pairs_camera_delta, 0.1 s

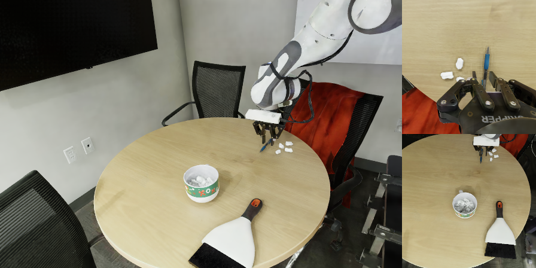R 302 35 1031, 11 88 46, -81 -19 56, 35. Camera 587, -10 -87 -48

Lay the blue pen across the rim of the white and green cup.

position x=-5 y=+8 z=+13 rotation rx=+1.9 ry=+0.6 rz=+1.6 grip=+1
